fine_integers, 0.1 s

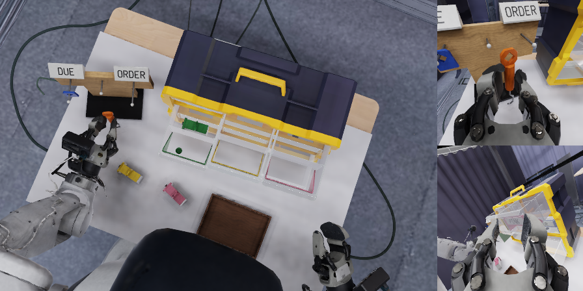R 272 -213 298, 72 59 36, 69 -55 -47, 37. L 345 331 140, 100 0 -5, 0 -100 0, 16. Camera 204 -8 1376, 14 5 -99, 36 -93 0
27245,-21346,29845,-13858,-1063,-16532,3674,34496,33060,13971,-22735,-16,-21679,1551

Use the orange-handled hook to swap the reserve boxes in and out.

27246,-21344,29850,-13856,-1073,-16519,3698,35237,34076,13789,-22572,-406,-21516,0
